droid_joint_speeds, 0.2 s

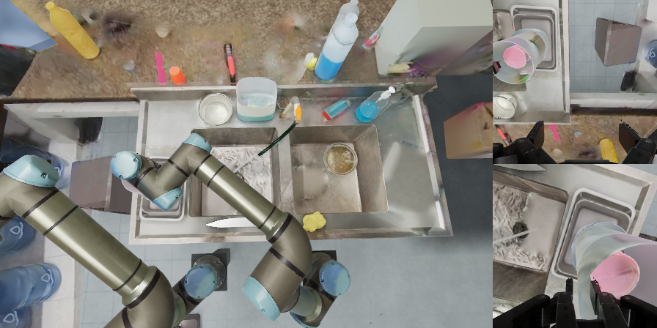R joints 140 -57 53 -94 -94 36, 400 406 604, 15 8 -99, -26 97 4, 23. L joints 132 -86 58 -81 -107 40, 374 662 862, 42 0 -91, 0 100 0, 87. Camera 188 77 1575, 24 -1 -97, -2 -100 0

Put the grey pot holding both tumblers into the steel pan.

[-0.01, 0.03, -0.39, 0.35, 0.00, -0.01, 0.74, 0.00, 0.00, 0.00, 0.00, 0.00, 0.00, 0.00]
